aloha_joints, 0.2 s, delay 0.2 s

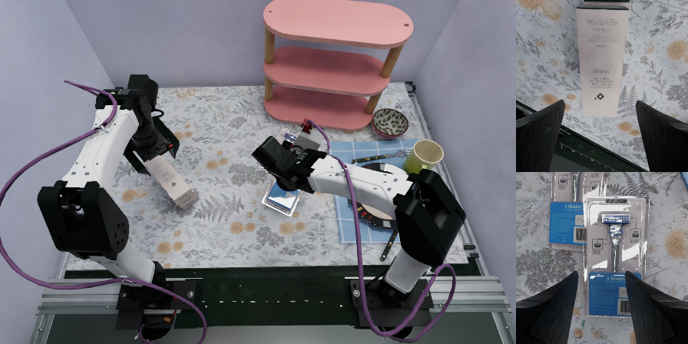R joints 50 100 72 -36 41 70, 320 -53 110, 72 -17 -67, -40 -89 -20, 49. L joints -2 95 89 -73 -12 -43, 312 303 169, 20 19 -96, 67 -74 -1, 74. Camera -128 24 852, 51 1 -86, 0 -100 -2
[-0.041, 1.654, 1.553, -1.280, -0.201, -0.754, 0.82, 0.880, 1.745, 1.252, -0.625, 0.712, 1.217, 0.54]

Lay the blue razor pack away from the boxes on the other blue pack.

[-0.041, 1.654, 1.553, -1.280, -0.201, -0.754, 0.81, 0.864, 1.814, 1.179, -0.520, 0.724, 1.209, 0.55]
